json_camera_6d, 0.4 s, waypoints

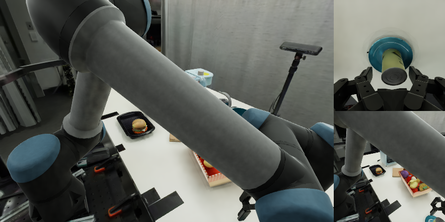R 212 300 402, -33 87 38, 28 47 -84, 66. Camera 518, 0 -87 -49
{"arm": {"position": [0.212, 0.300, 0.402], "rotation": [0.903, 0.173, 0.394, 0.276, 0.469, -0.839], "gripper": 0.066}}

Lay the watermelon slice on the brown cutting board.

{"arm": {"position": [0.238, 0.244, 0.384], "rotation": [0.906, 0.150, 0.395, 0.284, 0.476, -0.832], "gripper": 0.066}}
